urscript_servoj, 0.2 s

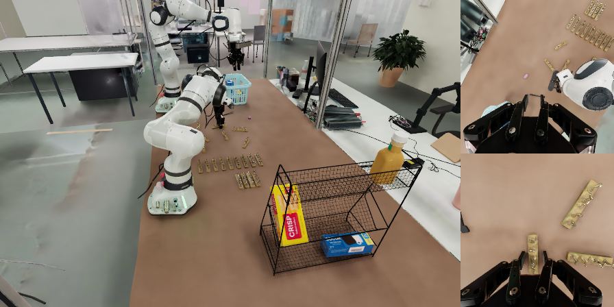R joints 55 60 18 -65 -21 123 65, 299 172 13, 0 -2 -100, 18 -98 2, 46. L joints -15 -14 -15 -120 -7 113 34, 441 259 386, 6 -9 -99, -87 -50 -1, 34. Camera 41 -1402 865, 17 81 -57, 98 -21 0
servoj([0.9641, 1.0557, 0.3131, -1.1387, -0.3595, 2.1506, 1.1358]) # right
rq_move(124) # right
servoj([-0.2585, -0.2480, -0.2545, -2.0993, -0.1166, 1.9654, 0.5919]) # left
rq_move(157) # left

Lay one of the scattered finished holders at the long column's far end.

servoj([0.9602, 1.0578, 0.3172, -1.1394, -0.3536, 2.1607, 1.1296]) # right
rq_move(237) # right
rq_move(159) # left
